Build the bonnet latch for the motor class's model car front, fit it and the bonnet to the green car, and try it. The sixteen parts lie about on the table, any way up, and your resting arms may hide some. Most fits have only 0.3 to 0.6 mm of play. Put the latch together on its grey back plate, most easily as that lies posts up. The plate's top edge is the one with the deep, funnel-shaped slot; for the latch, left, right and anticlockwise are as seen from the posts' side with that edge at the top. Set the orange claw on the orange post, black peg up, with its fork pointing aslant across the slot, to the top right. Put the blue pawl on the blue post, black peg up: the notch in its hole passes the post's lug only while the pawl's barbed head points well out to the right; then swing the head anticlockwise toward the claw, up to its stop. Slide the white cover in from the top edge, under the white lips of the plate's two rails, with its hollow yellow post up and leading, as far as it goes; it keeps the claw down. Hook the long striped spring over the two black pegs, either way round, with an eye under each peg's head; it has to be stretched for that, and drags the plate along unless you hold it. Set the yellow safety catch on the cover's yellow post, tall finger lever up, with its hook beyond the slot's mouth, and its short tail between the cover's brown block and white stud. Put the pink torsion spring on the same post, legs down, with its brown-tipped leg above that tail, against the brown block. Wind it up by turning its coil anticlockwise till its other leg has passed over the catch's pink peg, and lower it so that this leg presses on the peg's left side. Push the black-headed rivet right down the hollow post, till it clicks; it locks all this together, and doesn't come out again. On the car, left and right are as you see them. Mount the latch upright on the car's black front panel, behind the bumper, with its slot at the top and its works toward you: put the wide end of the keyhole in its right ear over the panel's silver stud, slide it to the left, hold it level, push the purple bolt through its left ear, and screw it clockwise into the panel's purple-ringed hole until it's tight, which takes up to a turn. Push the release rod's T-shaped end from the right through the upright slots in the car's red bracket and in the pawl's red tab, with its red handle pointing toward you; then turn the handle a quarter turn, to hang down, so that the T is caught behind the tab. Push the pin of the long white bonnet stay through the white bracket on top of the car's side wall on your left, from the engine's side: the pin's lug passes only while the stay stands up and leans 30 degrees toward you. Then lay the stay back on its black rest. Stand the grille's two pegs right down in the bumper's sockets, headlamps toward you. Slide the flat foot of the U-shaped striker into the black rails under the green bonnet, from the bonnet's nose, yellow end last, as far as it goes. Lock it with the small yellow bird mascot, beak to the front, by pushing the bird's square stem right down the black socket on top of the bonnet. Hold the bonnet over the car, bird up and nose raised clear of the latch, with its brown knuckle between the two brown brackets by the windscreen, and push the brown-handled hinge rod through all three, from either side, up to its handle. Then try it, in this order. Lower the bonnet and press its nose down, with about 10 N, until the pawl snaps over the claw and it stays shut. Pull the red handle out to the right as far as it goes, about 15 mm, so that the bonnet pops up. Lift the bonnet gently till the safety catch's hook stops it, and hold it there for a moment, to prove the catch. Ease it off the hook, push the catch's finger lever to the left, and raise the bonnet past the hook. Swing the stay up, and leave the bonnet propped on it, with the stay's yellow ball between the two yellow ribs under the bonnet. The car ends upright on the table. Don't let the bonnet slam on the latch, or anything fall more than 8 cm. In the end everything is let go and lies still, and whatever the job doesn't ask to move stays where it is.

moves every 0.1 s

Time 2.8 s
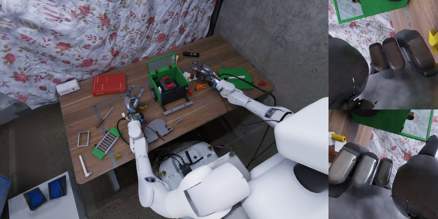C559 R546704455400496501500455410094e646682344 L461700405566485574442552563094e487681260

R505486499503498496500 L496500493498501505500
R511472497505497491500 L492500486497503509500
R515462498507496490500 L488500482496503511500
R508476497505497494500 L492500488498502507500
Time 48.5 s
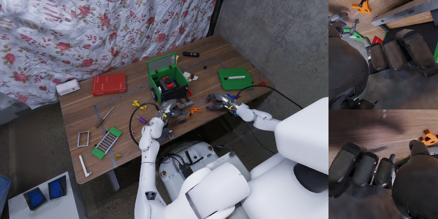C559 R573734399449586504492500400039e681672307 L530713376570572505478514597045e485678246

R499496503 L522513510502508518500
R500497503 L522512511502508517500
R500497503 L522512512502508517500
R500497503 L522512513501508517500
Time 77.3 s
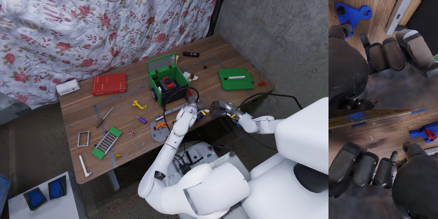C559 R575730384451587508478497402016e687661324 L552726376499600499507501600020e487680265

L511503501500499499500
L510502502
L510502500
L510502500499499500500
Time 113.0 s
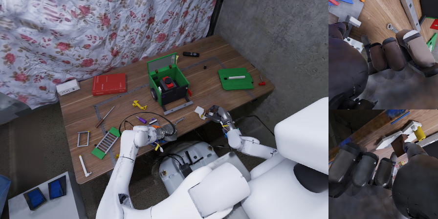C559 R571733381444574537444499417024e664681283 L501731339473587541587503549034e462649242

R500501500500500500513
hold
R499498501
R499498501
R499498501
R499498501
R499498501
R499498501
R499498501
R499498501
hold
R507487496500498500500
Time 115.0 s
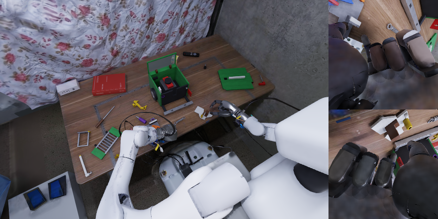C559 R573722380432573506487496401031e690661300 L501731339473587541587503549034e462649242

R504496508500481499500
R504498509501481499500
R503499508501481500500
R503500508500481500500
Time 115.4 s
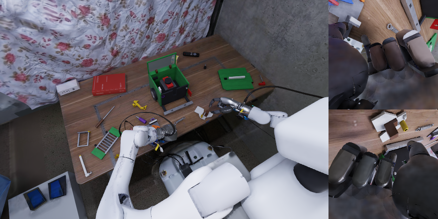C559 R573721381432573488512495401031e695654310 L501731339473587541587503549034e462649242

R502499510500481500500
R502499511501481500500
R501500511501481500500
R500502510501481500500
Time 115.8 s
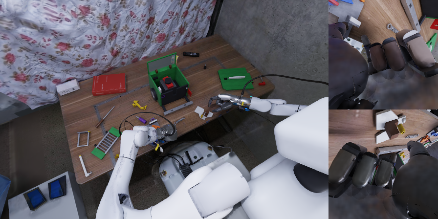C559 R573721383439572467542494410031e692652326 L501731339473587541587503549034e462649242

R500502510501481500500
R499503511500481501500
R498502512500481501500
R497503512501481501500
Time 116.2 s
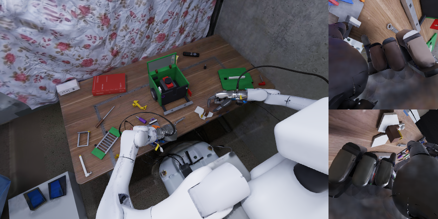C559 R574723384451571450566494426031e683658338 L501731339473587541587503549034e462649242

R496503512501481501500
R496500511501490501500
R495500511501494501500
R499505504500491501500
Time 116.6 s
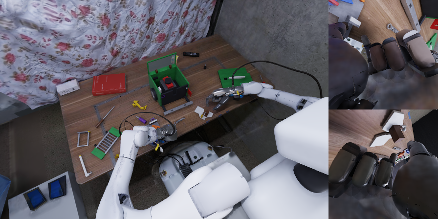C559 R574724386459571442578495438031e672664347 L501731339473587541587503549034e462649242

R498507504500490501500
R497505507500491500500
R497502506500495500500
R497500505
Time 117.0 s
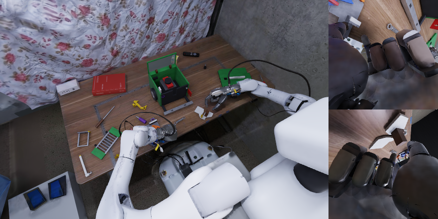C559 R573726388465570438584495446032e663667353 L501731339473587541587503549034e462649242

hold
hold
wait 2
R497505496
R494509493
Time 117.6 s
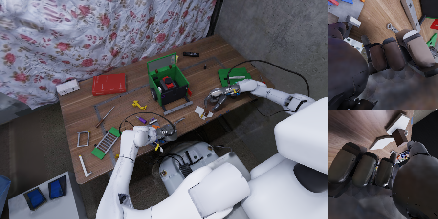C559 R572727387465571438584495446032e662668353 L501731339473587541587503549034e462649242

R494509493499500499500
R496508495
R496507496
R497505496
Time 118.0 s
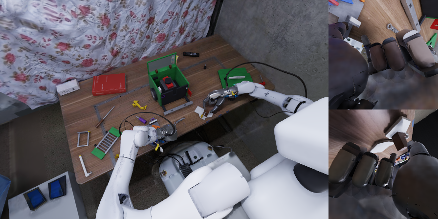C559 R570730385466571438584494446032e661669353 L501731339473587541587503549034e462649242

R498504496
R498505496
R498506495
R498505496
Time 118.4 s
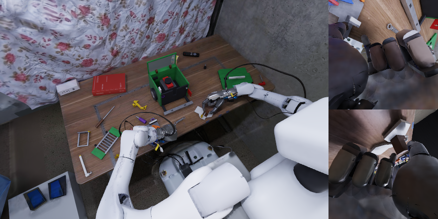C559 R569732384466570438584494446032e661670352 L501731339473587541587503549034e462649242

R499503498
hold
R500501501500501500467
R500501501500501500467
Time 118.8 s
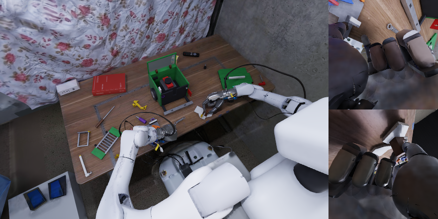C559 R569732383465570438584494446015e661670352 L501731339473587541587503549034e462649242

R500501500500500499487
R500501499500500499487
R501500499500500500487
hold
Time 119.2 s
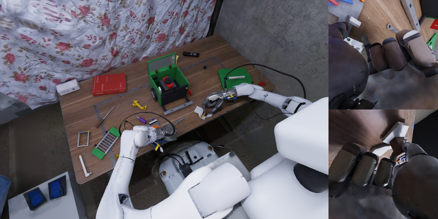C559 R569732383465570438584494446015e661670351 L501731339473587541587503549034e462649241

hold
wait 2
R499486499 L496495500498493497500
R497472499 L493490500496486493500
R484474493501503500490 L490491500496486494493
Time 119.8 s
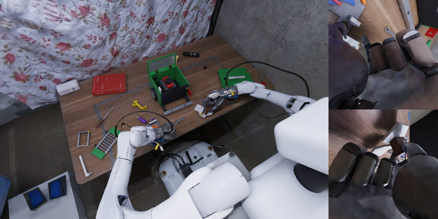C559 R567726384464570439583494444015e666668350 L499728339474590534581500559033e462649240

R473484486501505499490 L491494500497489495493
R469488480500506500490 L493496500497489495500
R480491486500503500490 L495498500498493498500
R480493486501503500490 L495498500499493498500
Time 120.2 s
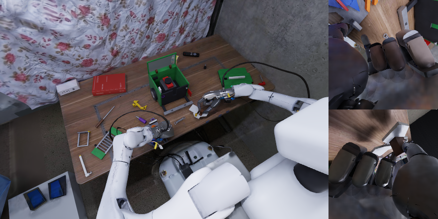C559 R557722379460571442578494438015e672666345 L497727339475593528572498569029e463649238

R472493488502506500490 L495497500498491496500
R467490483501506500490 L492498500497489495500e506506493
R478493487500504500490 L494498500498493497500e505507495
R477494487500504501490 L495498500498493497493
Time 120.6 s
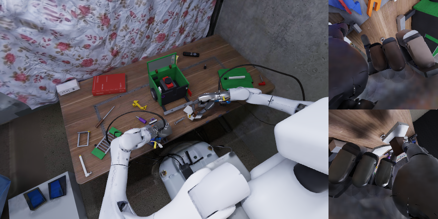C559 R547719374456572447573494432015e673667342 L495726339478595522563497577027e465651236

R471496487501506500490 L494498500498490496493
R465493482501506501490 L493498500498489496500
R476494486500504501490 L496499499498493497500
R476497486500504500490 L495499500498493497500
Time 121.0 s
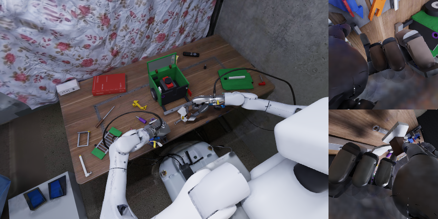C559 R536718370452573451567495426015e671671338 L494725339480597516553497585022e466651234

R470500487501506500490 L494498501498490496500
R464498480501506501490 L493499500497489496500
R476498485500504501490 L496500499498493497500
R476499486500504501490 L495499500498493497493
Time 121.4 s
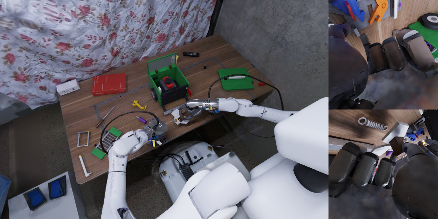C559 R525719366449574457561496421015e666677334 L492725339484598511542497591020e467651231

R470504488501506500490 L494499500498490496493
R464502481500506501490 L493499500498489495500e506505492
R475499486500504501490 L496500499498493497500
R475501487500504500490 L495500500498493497500
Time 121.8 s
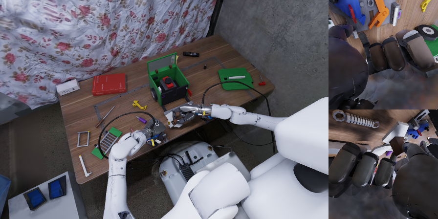C559 R515721361446575462554497416015e659683329 L490724339488599506531498595015e468652229

R470505488501506500490 L494499501498491496500
R464505482501506501490 L493500500497489495500
R477505487500504500490 L496500499498493497500
R484512490 L494500499497490496494
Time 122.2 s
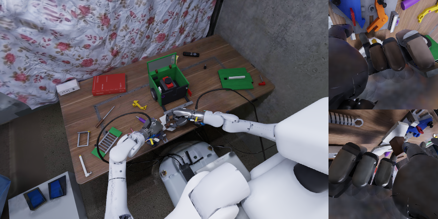C559 R504724356443575466548498413015e650688325 L488724339494600501518500598013e470653227

R486522494 L492499500496485494494
R491517495 L491500499496483493500
R496505497 L492500499496484493500
L492501499496484493500
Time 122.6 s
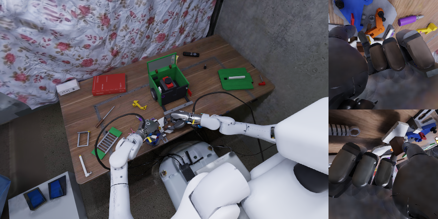C559 R502729355443575466548498412015e647689324 L484724339504600495495506600007e473655223

L492501499496483492500
L492501499495483492494
L491501499495483493494
L492501500496484493500
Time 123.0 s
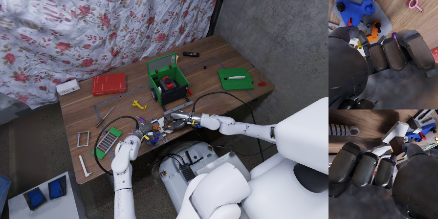C559 R501729355443575467548498412015e647689325 L481725338517598490472514595000e477658220

L493502499496484492500
L492503499496483492500
L492503500496483493500
L492504500496484493500
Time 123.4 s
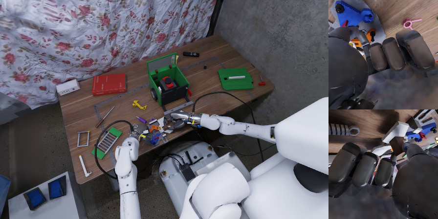C559 R501729355443575467548498412015e647689325 L477727338530595490452524585000e482661218

L493503500496485493500
L496502500497490495500
L497502501499493497500
L496504501499493497500
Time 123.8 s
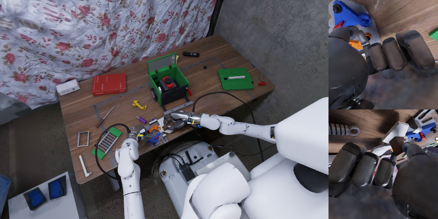C559 R501729355443575467548498412015e647689325 L475728338537592491442530576000e485664217

L497505500498492496500
L498506500498492496500
L499503502499495498500
hold
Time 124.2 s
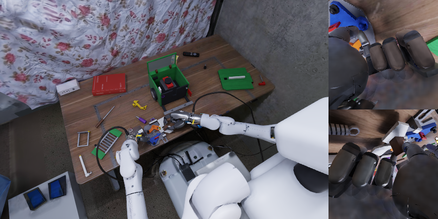C559 R501729355443575467548498412015e647689325 L474730338542591493437534570000e487666217

hold
hold
hold
L501504501499501501500
L502508501499501503500
